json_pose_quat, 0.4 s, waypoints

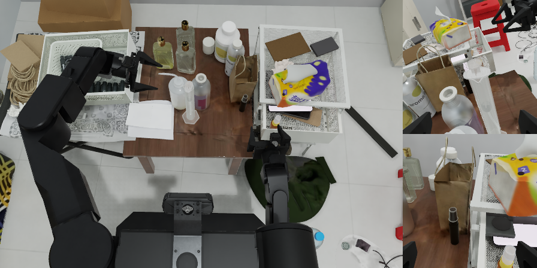R 404 -236 206, 98 8 -17, 8 -100 1, 84. L 547 114 289, -12 -96 -23, -95 18 -24, 72. Camera -17 -23 1233, 36 -1 -93, 0 -100 1
{"right": {"position": [0.404, -0.236, 0.206], "rotation": [0.022, -0.766, -0.034, -0.642], "gripper": 0.084}, "left": {"position": [0.547, 0.114, 0.289], "rotation": [0.410, 0.440, -0.651, 0.464], "gripper": 0.072}}

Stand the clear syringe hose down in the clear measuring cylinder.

{"done": true}
